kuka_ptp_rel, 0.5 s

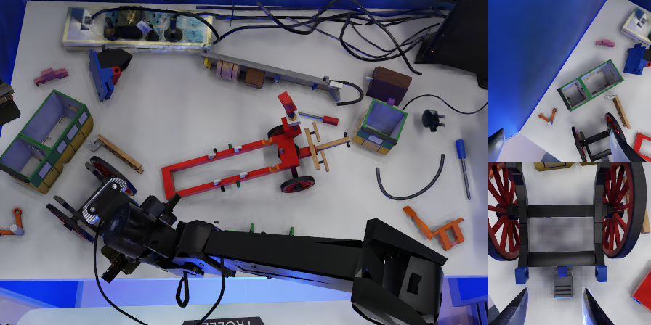R joints 71 113 74 -13 14 15, 204 151 67, 40 49 -77, 77 -64 -1, 46. L joints -9 74 97 -85 -22 -35, 273 325 316, 46 29 -84, 52 -86 -1, 88. Camera -4 10 856, 38 -7 -92, -4 -100 6

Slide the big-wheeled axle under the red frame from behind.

R: PTP_REL {A1 -0.14, A2 0.07, A3 -1.80, A4 0.51, A5 -0.78, A6 -0.09}
R: GRIP(45.7)
